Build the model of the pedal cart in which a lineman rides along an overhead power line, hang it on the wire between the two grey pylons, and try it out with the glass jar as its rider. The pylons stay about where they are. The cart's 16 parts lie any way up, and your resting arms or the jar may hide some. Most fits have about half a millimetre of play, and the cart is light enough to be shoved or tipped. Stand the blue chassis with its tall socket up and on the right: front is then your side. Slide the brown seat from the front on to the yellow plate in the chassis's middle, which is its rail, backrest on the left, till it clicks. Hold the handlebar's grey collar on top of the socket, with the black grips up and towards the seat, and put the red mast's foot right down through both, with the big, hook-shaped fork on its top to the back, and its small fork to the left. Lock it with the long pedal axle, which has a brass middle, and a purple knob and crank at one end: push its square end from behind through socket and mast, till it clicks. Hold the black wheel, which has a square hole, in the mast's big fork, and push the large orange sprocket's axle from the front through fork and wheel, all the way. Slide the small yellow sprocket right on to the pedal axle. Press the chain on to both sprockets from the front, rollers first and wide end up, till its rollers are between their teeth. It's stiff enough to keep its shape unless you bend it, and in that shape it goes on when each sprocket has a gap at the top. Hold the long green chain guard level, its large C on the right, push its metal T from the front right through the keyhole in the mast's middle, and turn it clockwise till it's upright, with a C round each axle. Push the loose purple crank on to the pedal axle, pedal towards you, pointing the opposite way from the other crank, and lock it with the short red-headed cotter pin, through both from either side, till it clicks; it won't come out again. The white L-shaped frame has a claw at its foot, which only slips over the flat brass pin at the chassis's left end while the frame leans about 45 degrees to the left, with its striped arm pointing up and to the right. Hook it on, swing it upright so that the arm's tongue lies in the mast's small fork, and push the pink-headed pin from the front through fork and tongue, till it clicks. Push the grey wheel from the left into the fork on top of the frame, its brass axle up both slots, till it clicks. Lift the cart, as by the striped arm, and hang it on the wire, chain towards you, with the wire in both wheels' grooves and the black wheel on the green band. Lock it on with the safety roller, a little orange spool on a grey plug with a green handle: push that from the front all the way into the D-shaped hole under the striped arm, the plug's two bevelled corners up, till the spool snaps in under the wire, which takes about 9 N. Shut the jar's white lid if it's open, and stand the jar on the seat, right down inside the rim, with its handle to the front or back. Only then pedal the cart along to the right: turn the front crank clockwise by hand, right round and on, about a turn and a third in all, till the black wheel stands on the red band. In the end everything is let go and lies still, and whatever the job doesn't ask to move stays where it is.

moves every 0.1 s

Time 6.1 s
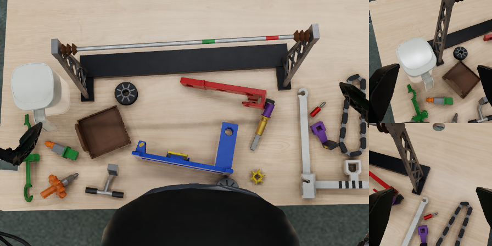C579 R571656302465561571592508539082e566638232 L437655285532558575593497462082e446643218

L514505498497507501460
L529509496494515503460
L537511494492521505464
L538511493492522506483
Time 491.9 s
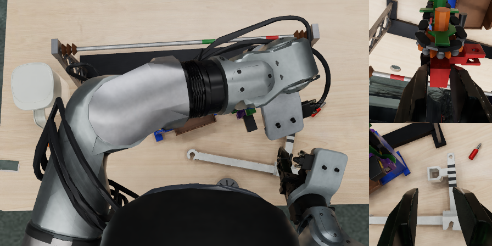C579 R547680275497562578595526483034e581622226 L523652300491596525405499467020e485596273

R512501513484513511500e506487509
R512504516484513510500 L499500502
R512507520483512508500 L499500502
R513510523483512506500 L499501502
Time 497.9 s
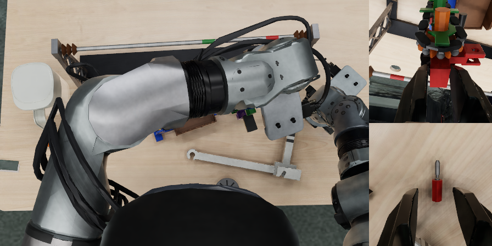C579 R566705296520597516567498426033e559633253 L523652300491596525406499467020e485596273

R500502498499499499466 L499501502
R501502497499499499466 L499501502
R500502498499499499481 L499500502
R500502498499499500492 L498500501
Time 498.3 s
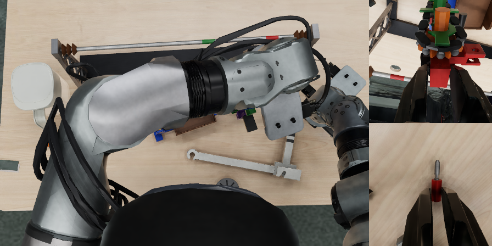C579 R566706297521597516568498426009e558633254 L523652300491596525405499467020e485596273

R501502498499500499492 L498501501
R500502498499499499492
R501502498 L499500502
R501502497 L499500502
R500502497 L499500502
R500502497 L499501502
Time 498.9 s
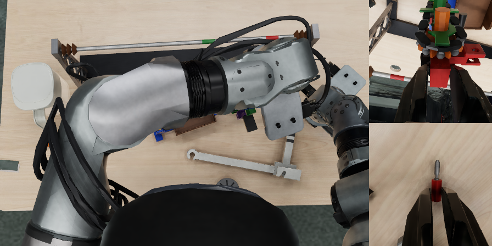C579 R566706297521596516568498427009e558632254 L523652300491596525406499467020e485596273

R501502497 L499501501
R501502497 L498501502
R500502497 L498500502
R501502497 L499500502
R501502497
R501502497 L499501501
R501502497
R501502497 L499500502
R501502497 L498500502
R501502497 L498500502
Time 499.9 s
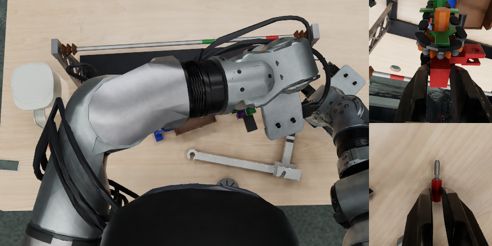C579 R566706297521596516568498427009e558632254 L523652300491596525405499467020e485596273

R500502498
R501502498 L499501502
R501502497 L499500502
R500502497 L499500502
R500501498 L498501502
R500502497 L498501502
R500502497 L499501501
R500502498 L499500502
R500502497 L499500502
R500502497 L499500502
R500501498 L499501501
R500497498 L499501501
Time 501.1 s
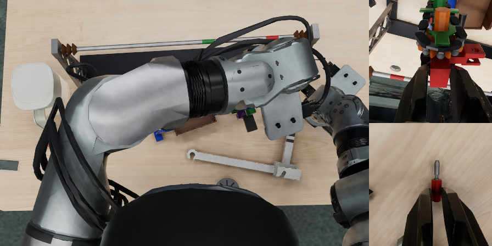C579 R566706297521596516568498427009e558632254 L523652300491596525405499467020e485596273

R500492499 L498500502
R499485500 L498500502
R498480501 L499501502
R497480501 L499500502
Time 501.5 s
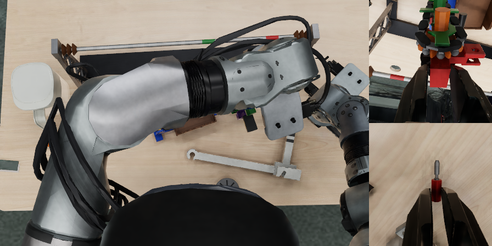C579 R567701296523596515569495427009e562633250 L523652300491596525405499467020e485596273

R497481502 L498500502
R502487500503499498492 L498500502
R506492498505498494492e501510484 L499501502
R513493497508496488492e501512478 L499501502
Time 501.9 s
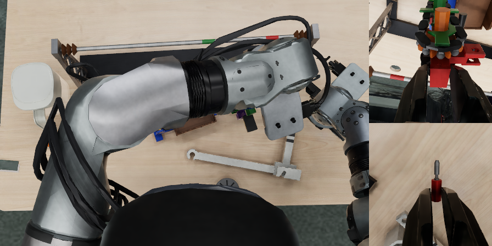C579 R567698294526595518570495429009e564634246 L523652300491596525405499467020e485596273

R520489498511494482492 L499500502
R523485499512493480492 L498501501
R521483500513492480492 L498501501
R520481500512491481492 L499501501
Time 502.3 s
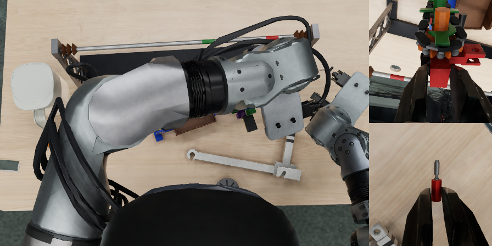C579 R575694292544584532574487434009e566637237 L523652300491596525406499467020e485596273

R519480500512490481492 L499500502
R517477501513490481492 L499500502
R514476501513490482492 L499500502
R512474503513489482492 L499501502
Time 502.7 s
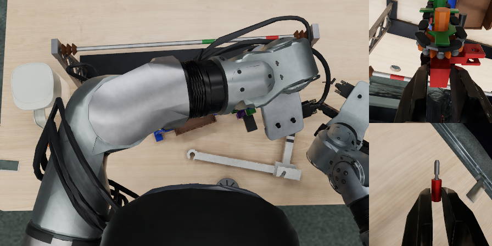C579 R581687292556567548578478441009e569636230 L523652300491596525406499467020e485596273

R511474504513489482492 L499501502
R508474504513488483492 L498500502
R506473504513488483492 L498501501
R503472504512487483492
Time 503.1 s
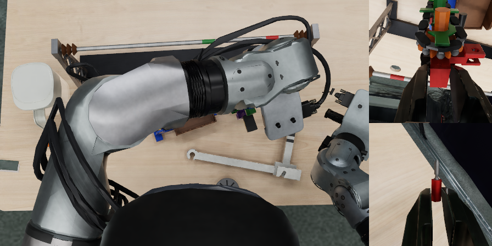C579 R584678293560547565580469449009e572634225 L523652300491596525405499467020e485596273

R501473505512487483492 L499500502
R497474506511487483492 L499500502
R494475506510486484492 L499501502
R492476505509485484492 L499501502
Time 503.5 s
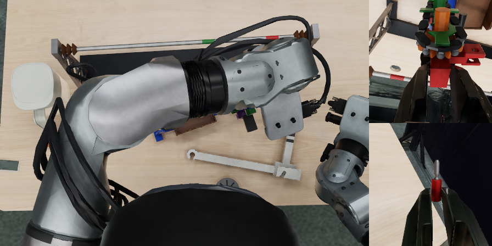C579 R582669295555527579581459458009e574632223 L523652300491596525406499467020e485596273

R490478505509485483492 L498500502
R485481506508485484492e500499495 L498500501
R484484505507485483492 L499501501
R483486505506485483492 L499501502
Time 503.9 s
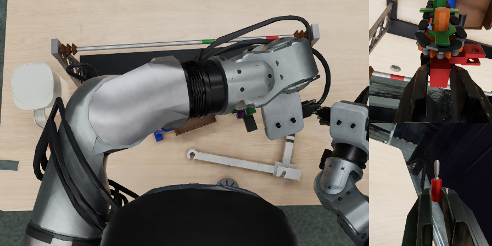C579 R577663298543510590579447468009e575631223 L523652300491596525406499467020e485596273

R481488505506484483492 L499500502
R479492505505483483492 L498500502
R477494505504483483492 L498501502
R476498504503483483492 L499501501
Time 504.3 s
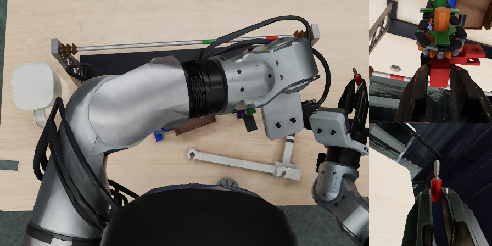C579 R569660301524497597572434480009e575631224 L523652300491596525406499467020e485596273

R475501503502483484492 L499500502
R476505502501483484492 L499500502
R476507501500483483492 L499501502
R476511500499483483492 L499501502
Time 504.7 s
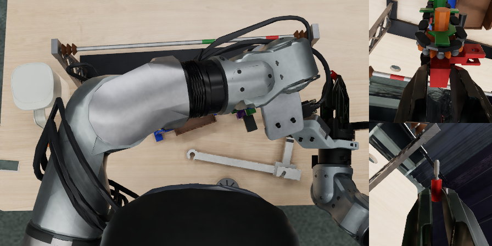C579 R561660302505493600563423491009e575631227 L523652300491596525406499467020e485596273

R476513499499483483492 L498500502
R478517497498483483492 L498501501
R478519496497483483492 L499501501
R479521495496484483492 L499500502
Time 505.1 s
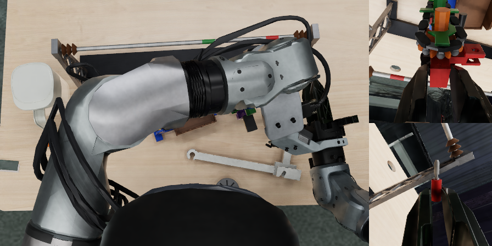C579 R552665302483496598546411504009e575631230 L523652300491596525406499467020e485596273

R480523494495484484492 L499500502
R482525493495484483492 L498500502
R484527492494484483492 L499501502
R486528491494485483492 L499501502
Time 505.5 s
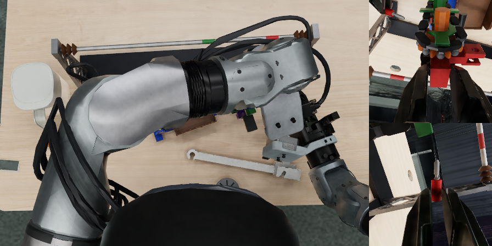C579 R545672301463506593525405516009e574631234 L523652300491596525406499467020e485596273

R489528491493486484492 L498500502
R494520493495491489492 L498501501
R497517493495492490492 L499501501
R498517493496493491492 L499500502
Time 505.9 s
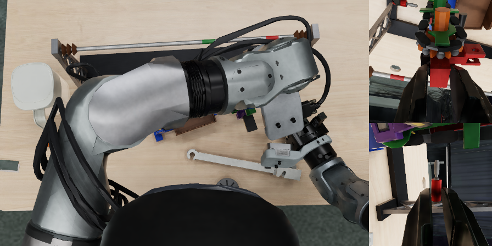C579 R541679299453518586508403524009e573631236 L523652300491596525406499467020e485596273

R498516494496493491492 L499500502
R500515495496495492492 L499501502
R500509496497497495492 L499501502
R501508497498497495492 L498500502
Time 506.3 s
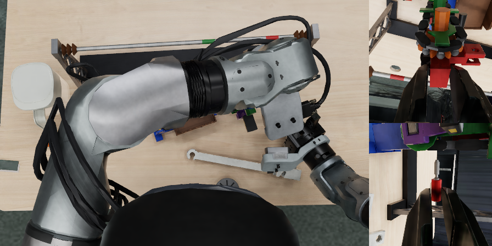C579 R540683297448526581497404528009e573631238 L523652300491596525406499467020e485596273

R501509497498497495492 L498501501
R502510497497496494492
R502508497497498496492 L499500502
R501507497498498497492 L499500502
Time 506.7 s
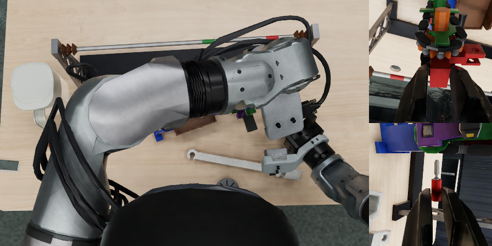C579 R539686297446530579491405530009e573631238 L523652300491596525406499467020e485596273

R503507497498498496492 L499501502
R503506498499499497492 L499501502
R502504498 L498501502
R503502499 L498501501
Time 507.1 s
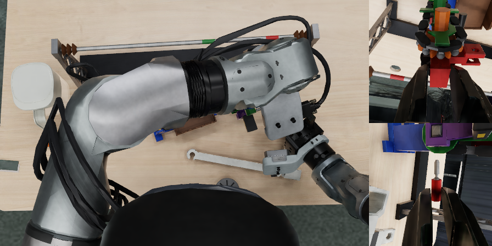C579 R540687296446532577488406531009e572631239 L523652300491596525406499467020e485596273

R502501499
R502501499 L499500502
R502501499 L499500502
R502501499 L499500502
R502501499 L499500502
R502501499 L499501502
R502502499 L499501501
R502502499 L498500501
R503502499 L498500502
R502502499 L499500502
R502501499 L499501502
R502501499 L499501502
R501501499 L499500502
R502501499 L498500502
R502501499 L498501501
R502501499
R502501499 L499500502
R502501499 L499500502
R502502499 L499501502
R502502499 L499501502
R502502499 L498500502
R502501499 L498500502
R502501499 L499501501
R502501499 L499501502
R499501498 L499500502
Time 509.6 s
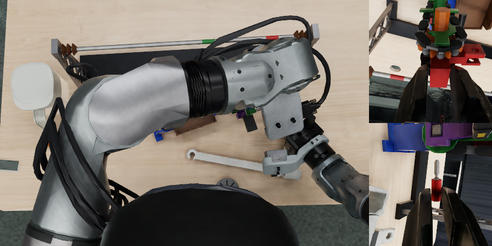C579 R540687296446532578488406531009e572631239 L523652300491596525406499467020e485596273

R496501498500502498492 L499500502
R496500498 L498501501
R497500498 L498501501
R498500499 L499501502
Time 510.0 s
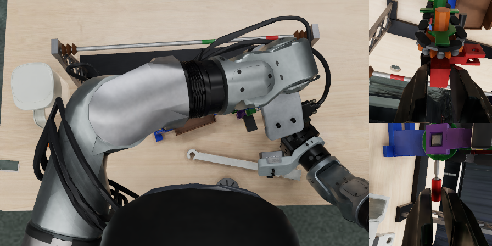C579 R538687296447533578487406531009e573631238 L523652300491596525406499467020e485596273

L499500502
R499500499 L499500502
L499501501
L498501502
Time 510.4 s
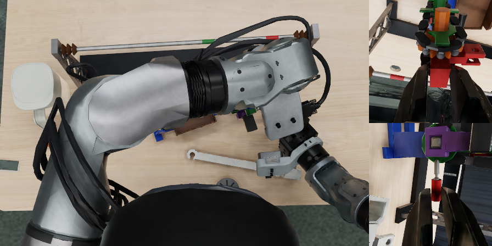C579 R537687296447533578487406531009e573631238 L523652300491596525406499467020e485596273

L498500502
L499500502
L499501502
L499501502
L498500502
L498501501
hold
L499501502
R500500500500500501492 L499500502
R499500500501501502492 L499500502
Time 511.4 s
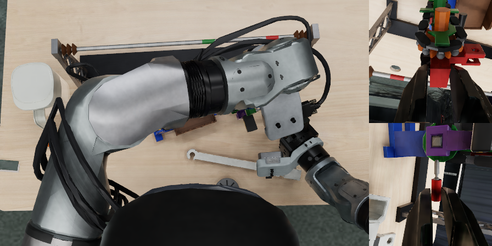C579 R538687295448533579487406531009e573631237 L523652300491596525406499467020e485596273

R499500499 L498501502
L499501502
R499501500 L499501502
L498500502
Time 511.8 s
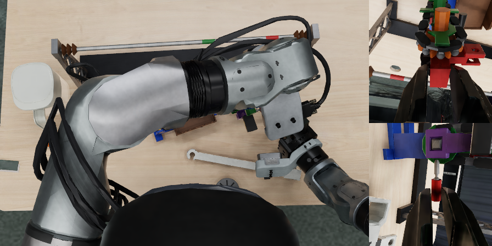C579 R537687295448532579488405531009e572632237 L523652300491596525406499467020e485596273

R498500500 L498501501
R498500500
R497500499 L499500502
R497500499 L499500502
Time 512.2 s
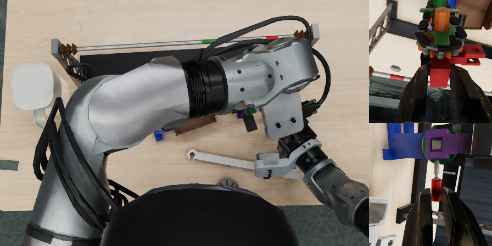C579 R537687295448532579488405530009e572632237 L523652300491596525406499467020e485596273

R496500499 L499501502
R496501499 L499501502
R497501499 L498501502
R498501499 L498500502
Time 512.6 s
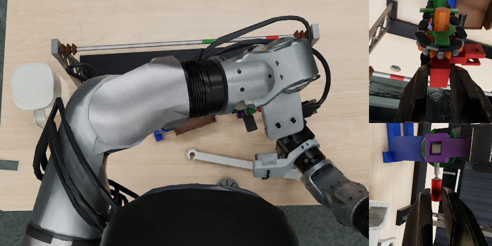C579 R536687295448532579489405530009e572632237 L523652300491596525406499467020e485596273

L499501501
L499501502
L499501502
L498501502
L498500502
hold
L499501502
R499500500 L499501502
R498500500 L499500502
R497500499 L498501501
R497500499 L498501501
R497500499
